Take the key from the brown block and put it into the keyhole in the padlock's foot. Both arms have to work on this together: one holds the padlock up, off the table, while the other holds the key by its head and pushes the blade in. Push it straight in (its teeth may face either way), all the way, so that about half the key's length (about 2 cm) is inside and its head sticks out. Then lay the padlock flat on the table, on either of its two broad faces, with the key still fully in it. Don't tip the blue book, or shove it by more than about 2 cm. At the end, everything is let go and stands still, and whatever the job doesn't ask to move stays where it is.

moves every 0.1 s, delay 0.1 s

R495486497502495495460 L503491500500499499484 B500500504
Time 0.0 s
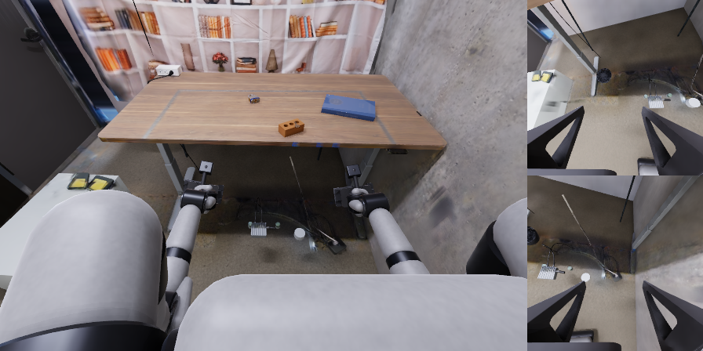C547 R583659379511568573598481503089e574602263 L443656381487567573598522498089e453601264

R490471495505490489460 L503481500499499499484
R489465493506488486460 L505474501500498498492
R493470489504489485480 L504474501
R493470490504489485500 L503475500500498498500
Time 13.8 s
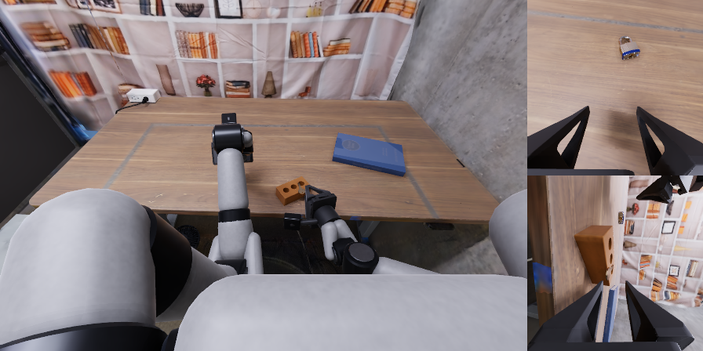C546 R532622351474521594494402520035e604583255 L476616384493575566599500510073e485600279

R497501497
R497501498
R498501498
R498501498
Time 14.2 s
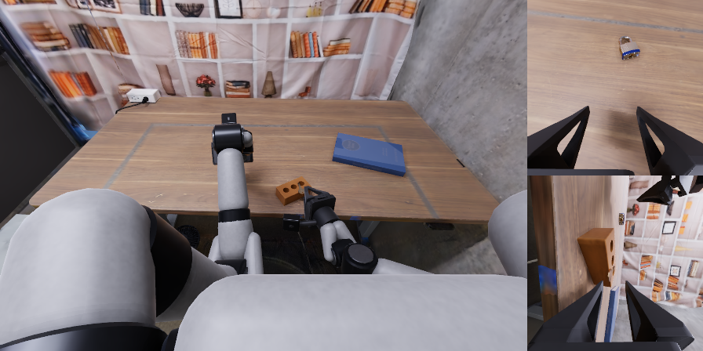C546 R532622350474521594494402520035e603583255 L476616384493575566599500510073e485600279

R498501498
R499501499
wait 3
R498501502
R497501504
R497501506
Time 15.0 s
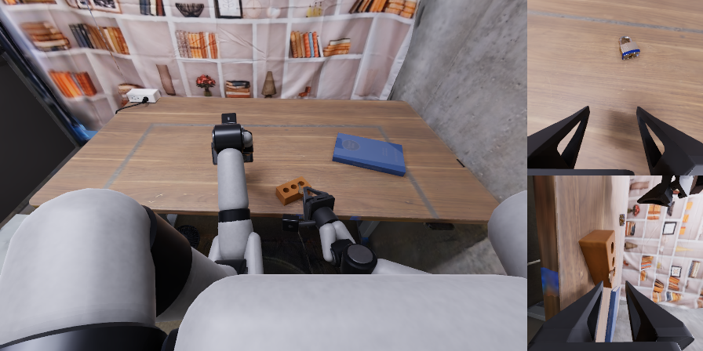C546 R531623350474521594495402521035e603584255 L476616384493575566599500510073e485600279

R498501507
R498501508e494509496
R498499509e493510496
R500501505
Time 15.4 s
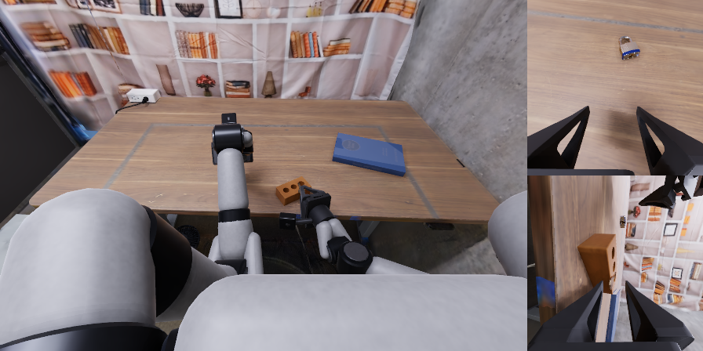C546 R530623354474521594494402520035e601586255 L476616384493575566599500510073e485600279

R498503499
hold
hold
hold
hold
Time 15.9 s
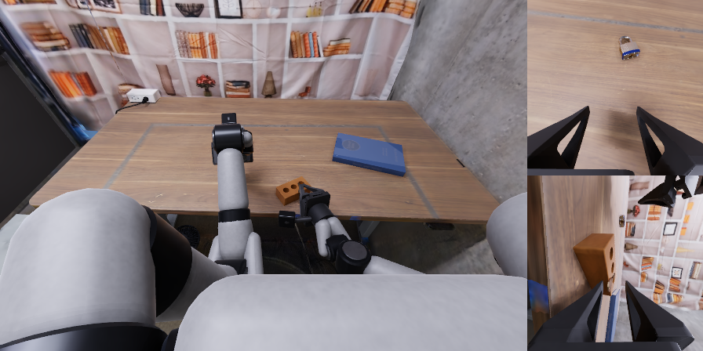C546 R529623353474521594495402521035e600587254 L476616384493575566599500510073e485600279

hold
R500500500499500500465
R500500500499500500465
R501499501500500500479
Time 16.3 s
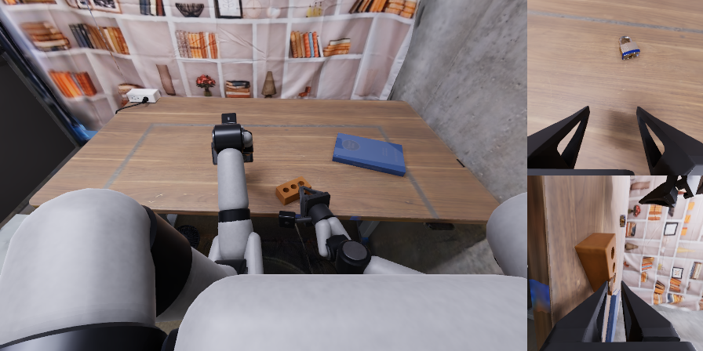C546 R529624353474522594494402521011e600587254 L476616384493575566599500510073e485600279

hold
hold
hold
hold
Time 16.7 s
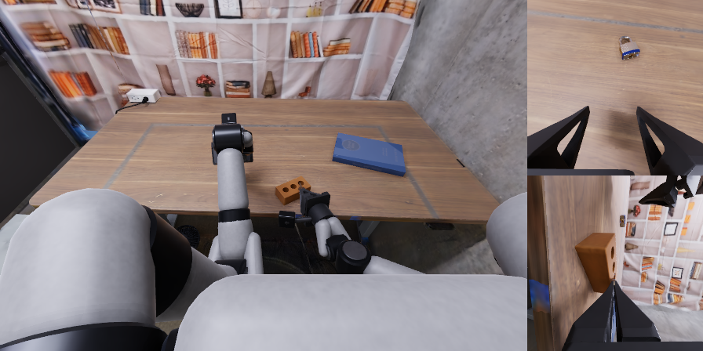C546 R529623353474522594494402521001e601587254 L476616384493575566599500510073e485600279

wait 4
R499487500
R499475500
R501468500
R503468501
R503482500
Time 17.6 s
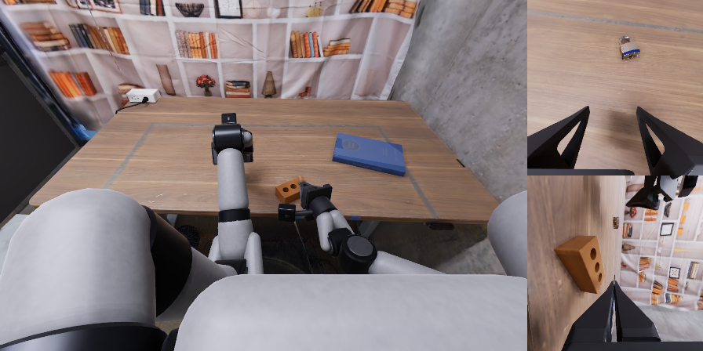C546 R528613353473522594496402522001e603584255 L476616384493575566599500510073e485600279

R502494501
R502502500
R502503500
R502503500
R502503500
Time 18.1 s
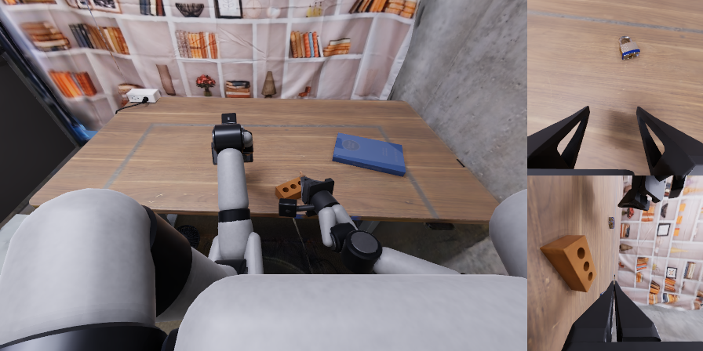C546 R528610353472521594495402521001e604582256 L476616384493575566599500510073e485600279

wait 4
B506498500
B511497500
B515496500
B518495500
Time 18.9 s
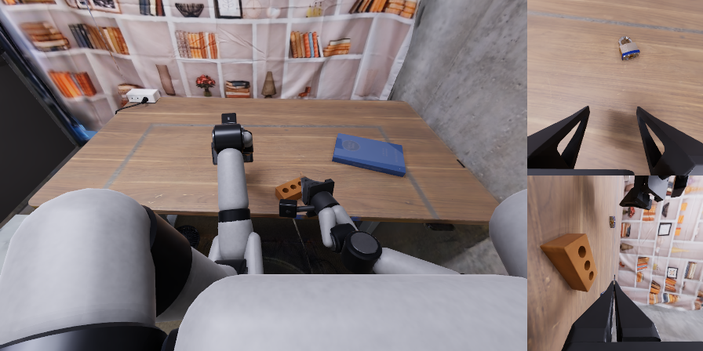C546 R529611354473522594495402521001e605582257 L476616385493575566599500510073e485600280

B519494500
B519494500
B519494500
B518494500
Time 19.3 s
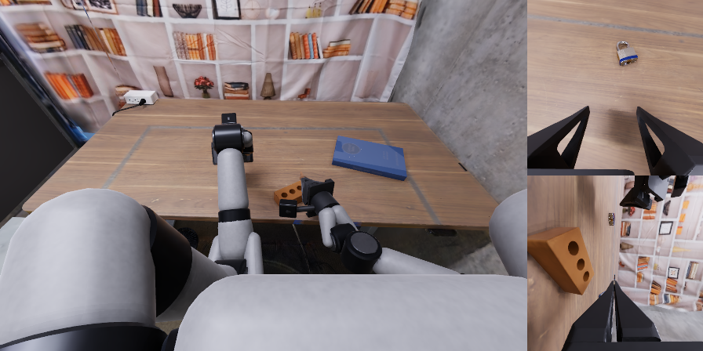C546 R525608356473522594495402521001e601579259 L473612387493575566599500511073e482597282

B518494500
B518495500
B518495500
B518495500
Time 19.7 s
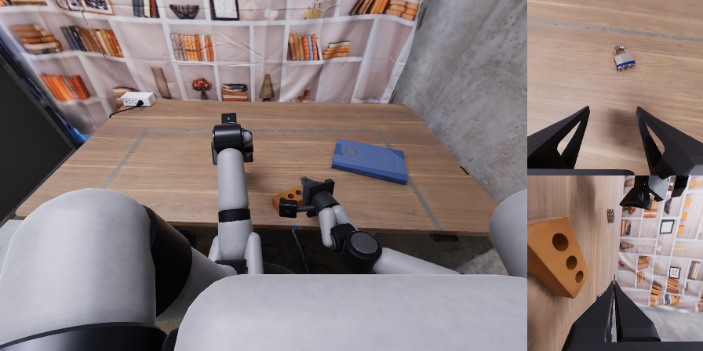C547 R528608352472522593495402521001e605579256 L475612382492575566599500512073e485597277

B518494500
B519494500
B519494500
B519494500
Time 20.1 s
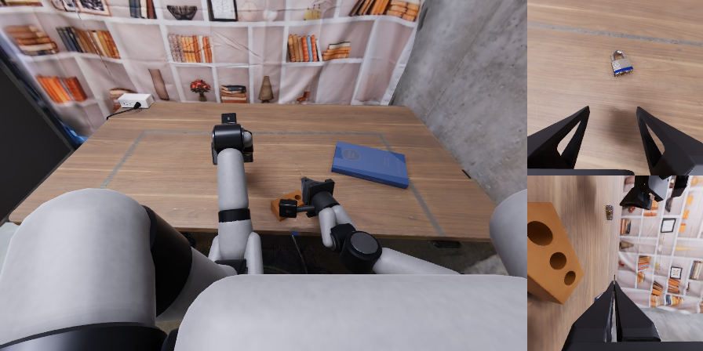C546 R528609359471522593494402521001e606580264 L474614389491575566599500513073e486598284

B519494500
B518495500
B518495500
B518495500
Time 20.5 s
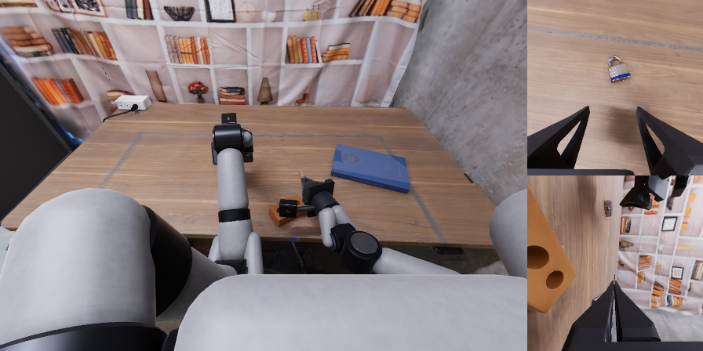C546 R528610357472522594495402521001e605581260 L475615387492575566599500511073e486599282

B518494500
B519494500
B519494500
B519494500
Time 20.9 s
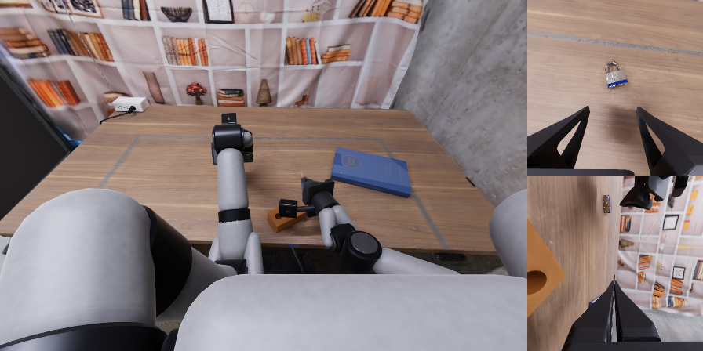C546 R527607354472522593495402521001e605578258 L474612384492575566599500512073e485596279

B518495500
B518495500
B514496500
B509497500
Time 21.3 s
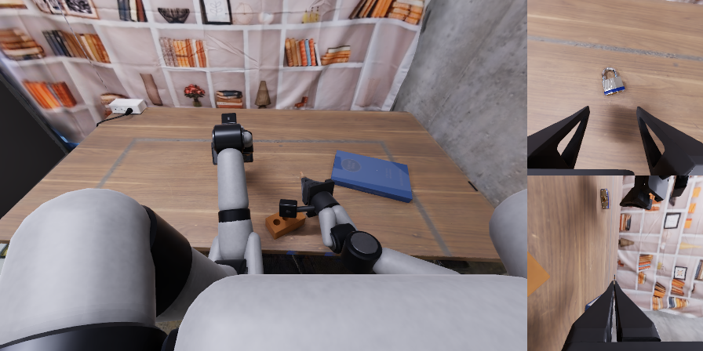C547 R523612354471522593494402521001e601583258 L470617383491575566599500513073e481601278

B505498500
hold
hold
hold
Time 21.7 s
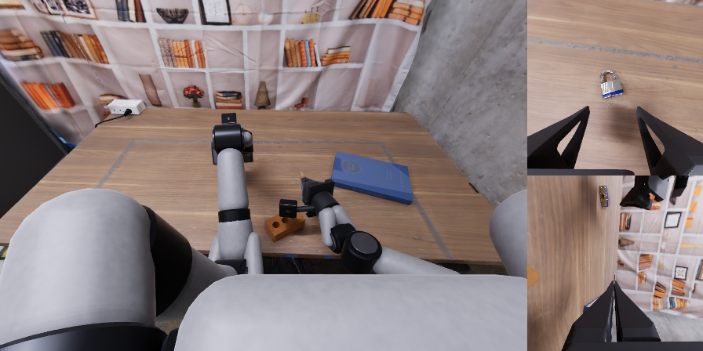C546 R530611354472522593495402521001e607582258 L477615384492575566599500512073e489598281

L500507506496494498500
L498513513493488497500
L499515515493486498500
L502508514495489499500
L502506512495492499500
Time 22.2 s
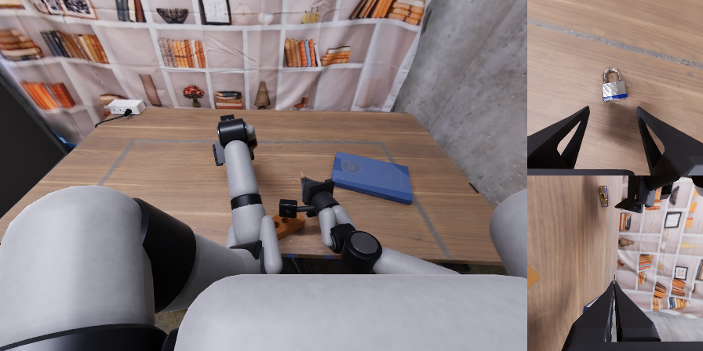C546 R530611354472522593495402521001e607582258 L476620388486580558597499526073e496593285

L500503507497495499500
L500502506498496500500e515485509
L499504505498495500500e515484509
L504506507498496498500
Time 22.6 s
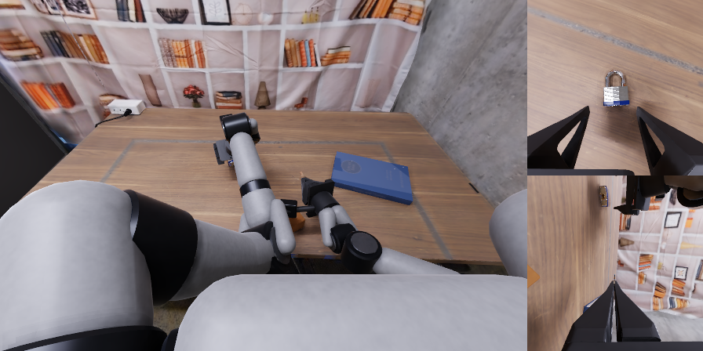C546 R530611354472522593495402521001e607582258 L475622391481583552594500534073e502586290

L503503508498496499500
L501503507497495500500
L502503506498496499500
L502500505
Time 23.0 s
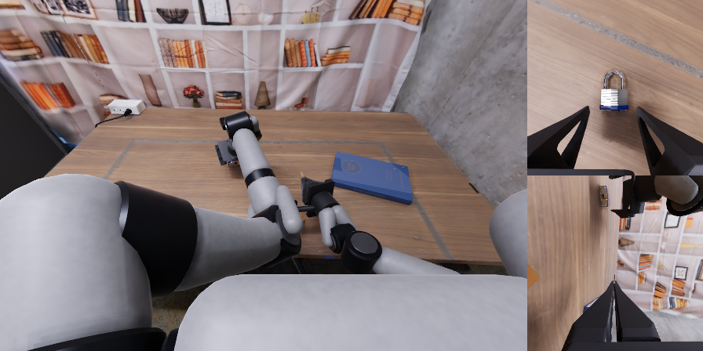C546 R530611354472522593495402521001e607582258 L475625393480585548591499541073e505581294

L500499502
hold
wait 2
L499506503
L498511506499500501500
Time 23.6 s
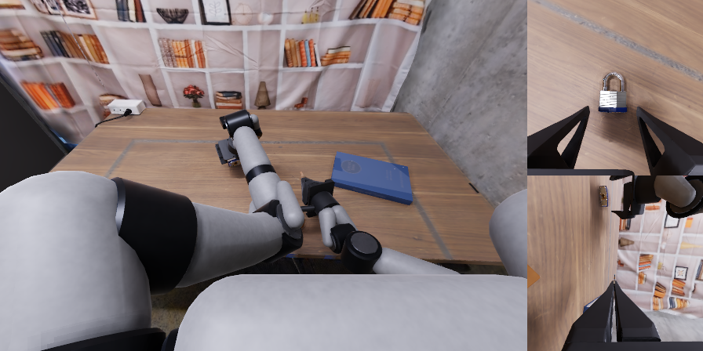C546 R530611354472522593495402521001e607582258 L475625394479585548591499541073e505579295

L498508504
L498504504
L496504505
L496508504
